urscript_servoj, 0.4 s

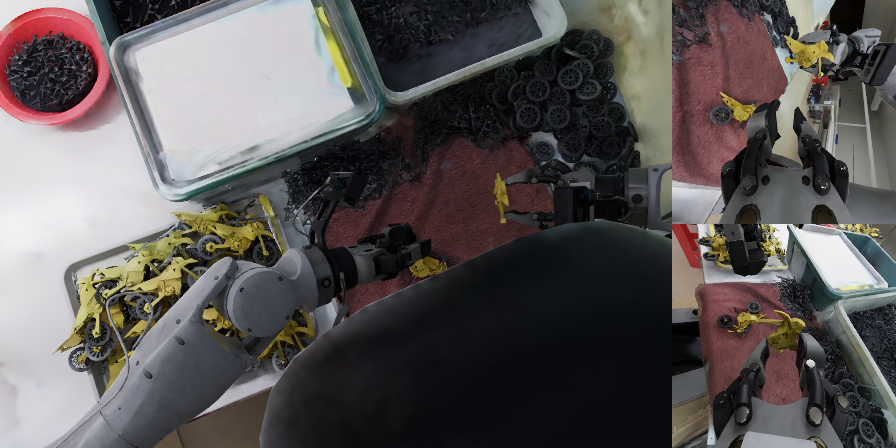R joints 26 23 -58 -117 -78 -31 -28, 253 -251 144, 41 81 -42, 91 -33 26, 38. L joints 56 -57 -24 -110 -6 7 -34, 236 -109 151, -5 -91 -41, -36 -37 86, 17. Camera 194 29 944, 14 -6 -99, -37 -93 0
servoj([0.4460, 0.4075, -1.0125, -2.0459, -1.3637, -0.5438, -0.4806]) # right
rq_move(174) # right
servoj([0.9817, -0.9893, -0.4169, -1.9199, -0.1109, 0.1296, -0.6010]) # left
rq_move(219) # left

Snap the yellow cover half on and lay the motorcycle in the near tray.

servoj([0.5638, 0.2717, -1.2805, -1.9336, -1.3258, -0.3296, -0.7579]) # right
rq_move(187) # right
servoj([1.0940, -1.0709, -0.4560, -1.8364, -0.0881, -0.1202, -0.5177]) # left
rq_move(217) # left
